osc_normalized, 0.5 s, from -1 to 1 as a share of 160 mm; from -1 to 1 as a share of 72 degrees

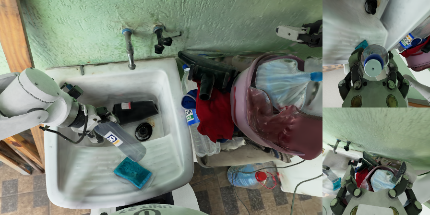R 455 -341 661, 79 23 -57, 29 -96 2, 120. L 319 100 375, -9 -49 -87, 53 -76 38, 58. Camera 186 3 984, 29 -10 -95, -8 -99 8

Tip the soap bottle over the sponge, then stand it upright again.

[0.000, 0.000, 0.000, 0.000, 0.000, 0.000, -1.00, 0.212, 0.247, -0.253, 0.090, -0.179, -0.038, 0.69]
